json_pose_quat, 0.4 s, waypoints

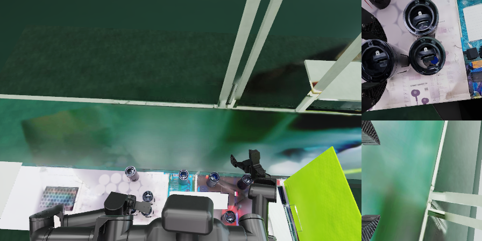R 477 -336 206, 79 22 -58, 29 -96 2, 105. L 166 287 157, 1 0 -100, -98 18 -1, 63. Camera -4 28 1489, 48 -1 -88, 1 -100 1
{"right": {"position": [0.477, -0.336, 0.206], "rotation": [0.056, -0.878, -0.134, -0.456], "gripper": 0.105}, "left": {"position": [0.166, 0.287, 0.157], "rotation": [0.004, -0.641, 0.768, -0.003], "gripper": 0.063}}

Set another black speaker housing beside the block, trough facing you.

{"left": {"position": [0.160, 0.277, 0.127], "rotation": [0.000, -0.641, 0.767, -0.001], "gripper": 0.051}}
